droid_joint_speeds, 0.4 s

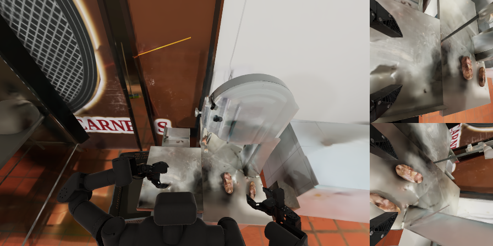R joints 32 -23 -78 -154 -18 74 80, 265 -428 670, 74 34 -58, 39 -92 -3, 108. L joints 110 119 134 -148 71 76 -21, 332 67 653, 22 -56 -80, -97 -9 -21, 102. Camera -72 -46 1602, 67 3 -74, 4 -100 0

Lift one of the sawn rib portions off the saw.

[0.00, 0.00, 0.00, 0.00, 0.00, 0.00, 0.00, 0.00, -0.18, 0.05, -0.19, 0.02, 0.09, -0.09, 0.13, 0.05]
